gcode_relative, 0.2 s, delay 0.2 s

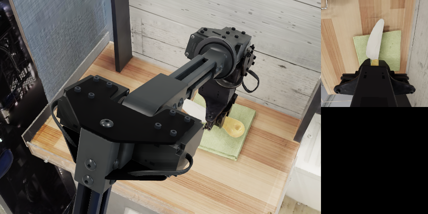R 380 -14 46, 1 1 -100, 100 -6 1, 19. Camera -5 -104 606, 52 26 -81, 45 -89 0

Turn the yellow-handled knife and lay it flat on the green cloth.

G91 G1 X-1.1 Y0.0 Z0.5 A0.0 B0.1 C-0.3 S0.0
